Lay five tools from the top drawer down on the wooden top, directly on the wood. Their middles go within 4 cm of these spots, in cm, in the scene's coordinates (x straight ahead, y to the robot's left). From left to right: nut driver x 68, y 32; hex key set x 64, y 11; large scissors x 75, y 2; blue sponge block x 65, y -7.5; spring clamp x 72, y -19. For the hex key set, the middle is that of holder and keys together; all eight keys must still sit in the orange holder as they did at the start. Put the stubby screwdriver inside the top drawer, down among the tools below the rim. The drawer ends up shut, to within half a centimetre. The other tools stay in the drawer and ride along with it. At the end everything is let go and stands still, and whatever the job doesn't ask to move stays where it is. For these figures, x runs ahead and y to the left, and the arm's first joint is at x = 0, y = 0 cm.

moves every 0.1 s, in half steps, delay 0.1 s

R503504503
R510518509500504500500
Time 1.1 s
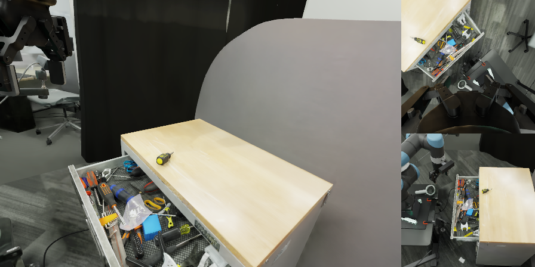C524 R441523322497600497498497400085

R522540520500510500500
R531566531500518500500
R536588541500522500500
R535608551500526500500
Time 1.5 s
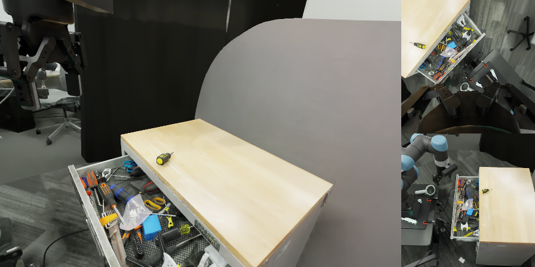C524 R447532327498600498489498401085

R530624557500530500500
R521638560499534499500
R509648559499536499500
R494656560500536500500
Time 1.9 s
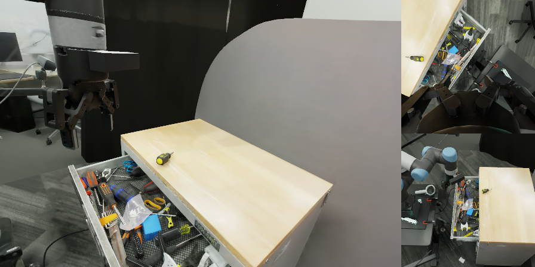C524 R452555337499600498469498405085

R479658553500538500500
R464656549500538500500
R450650541500538500500
R441640533500536500500
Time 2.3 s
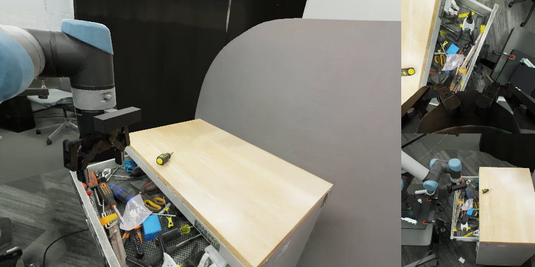C524 R448582347500600499448499415085

R433628523500534500500
R430614515500532500500
R430598506501530501500
R435580500501526501500
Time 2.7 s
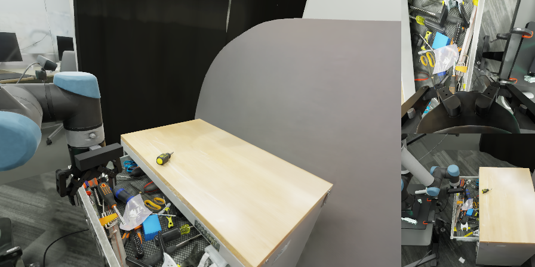C524 R437603350500600500431500427085

R443562497501520501500
R456546498500514500500
R470528497499510501500
R483514498
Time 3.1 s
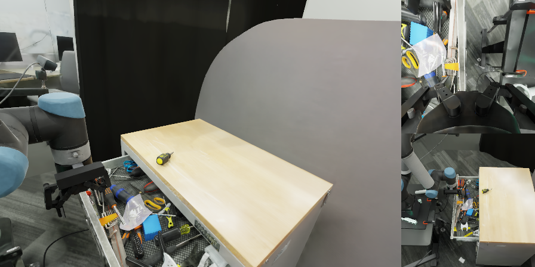C524 R430612351501600500424501435085

R490504496
R493504496
R493504496
R494502497
R494502497
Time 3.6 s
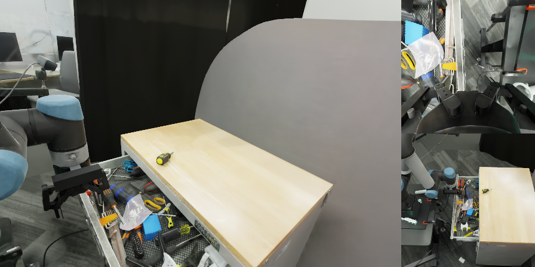C524 R429612350500600500423500436085

R496502499
hold
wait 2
R499512499
R499524499
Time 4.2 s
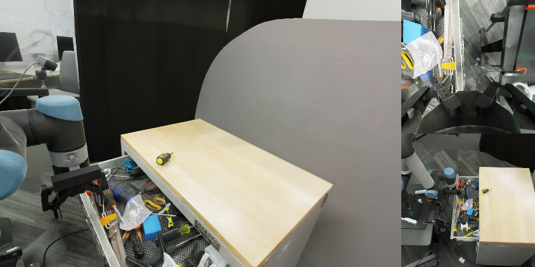C524 R429613350500600500423500436085

R499534499
R500534500
R500526500
R497514497
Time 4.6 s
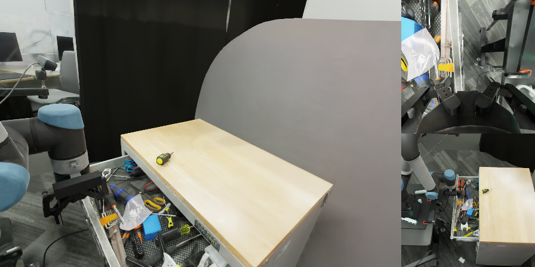C524 R428618350500600500423500436085

R494504495
R491500492
R493500493
R493500493
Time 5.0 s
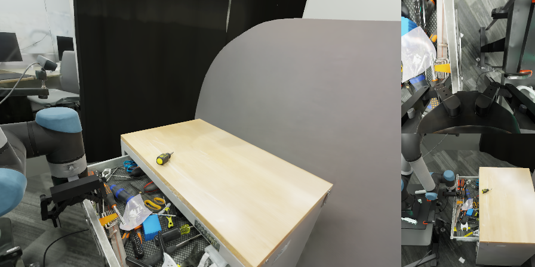C524 R427619349499600499423499436085

R495500493
R492500490
R491500489
R484500485
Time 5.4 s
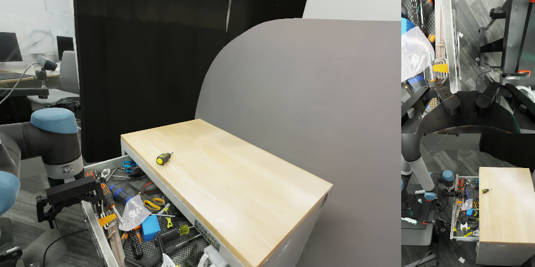C524 R425619348500600500423499436085

R479500481
R482500484
R484500482
R482500481
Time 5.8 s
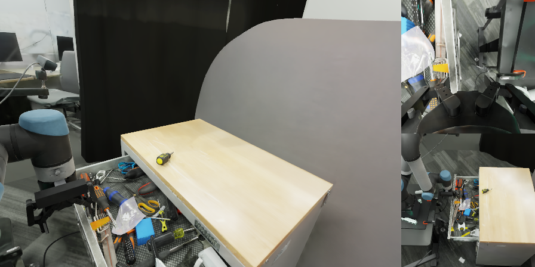C524 R422619345500600500423499436085

R476500476
R475500477
R479500481
R488498486
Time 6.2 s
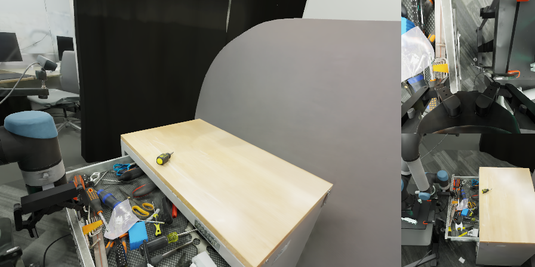C524 R417620341500600500423499436085

R492498490
R500476497
R506454503
R513450512501500499481
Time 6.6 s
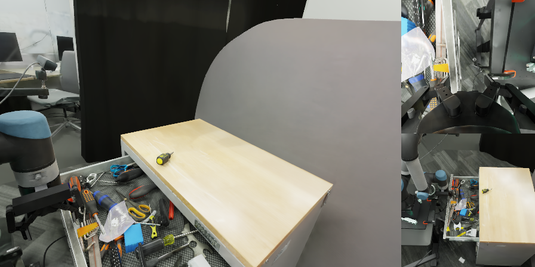C524 R416616340499600499423499436085

R515466519501500499481
R520472532501500499460
R528464541500500500460
R521472533500500500460
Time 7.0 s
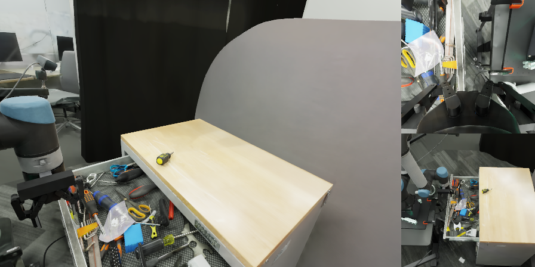C524 R419610345500600500423500436049

R512486516500500500475
R501498501501500499489
hold
hold
